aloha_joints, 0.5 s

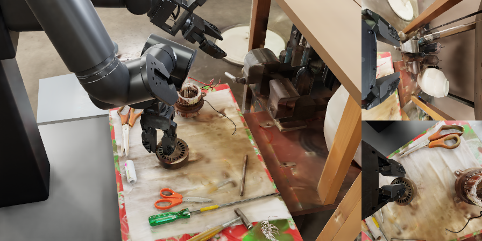R joints -26 -11 71 -81 -39 78 -16, 211 -29 33, 1 -1 -100, 88 -47 1, 22. L joints 10 11 -3 -101 7 29 -4, 478 232 183, 81 -11 -58, -14 -99 -1, 82. Camera 102 -855 923, 15 72 -68, 98 -20 0
[0.174, 0.198, -0.057, -1.757, 0.127, 0.513, -0.074, 1.00, -0.450, -0.197, 1.246, -1.412, -0.682, 1.353, -0.272, 0.27]

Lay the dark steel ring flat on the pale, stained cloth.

[0.174, 0.198, -0.057, -1.757, 0.127, 0.513, -0.074, 1.00, -0.480, -0.197, 1.279, -1.392, -0.740, 1.322, -0.296, 0.00]
